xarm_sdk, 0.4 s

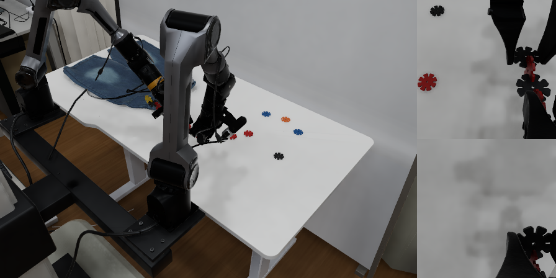R 247 -166 100, -3 22 -98, -100 -7 1, 31. L 240 -95 121, 7 -74 -67, -100 -9 -1, 18. Camera -344 -717 794, 56 51 -66, 67 -74 0
right.set_servo_cartesian([247.0, -165.9, 100.2, 179.4, 12.8, -85.8])
right.set_gripper_position(261)
left.set_servo_cartesian([239.8, -94.7, 121.4, -179.4, -47.9, -85.6])
left.set_gripper_position(153)

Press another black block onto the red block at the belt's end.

right.set_servo_cartesian([243.8, -168.6, 100.6, 179.0, 12.5, -85.9])
right.set_gripper_position(0)
left.set_servo_cartesian([237.6, -96.7, 121.4, -181.0, -48.1, -84.3])
left.set_gripper_position(169)
